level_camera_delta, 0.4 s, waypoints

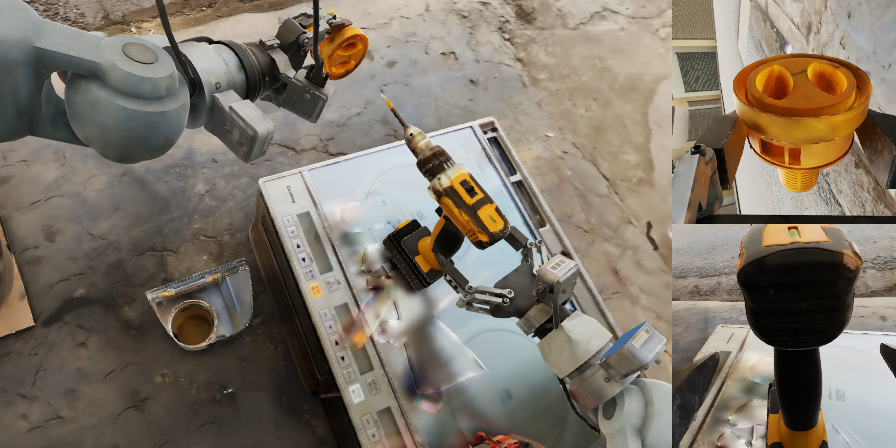R 279 525 213, -53 27 80, 83 2 55, 101. L 91 445 427, 67 34 66, -21 94 -27, 62. Camera 863, 18 91 37, 98 -20 0

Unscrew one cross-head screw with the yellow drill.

R510494484499500500500 L500500500500500500459
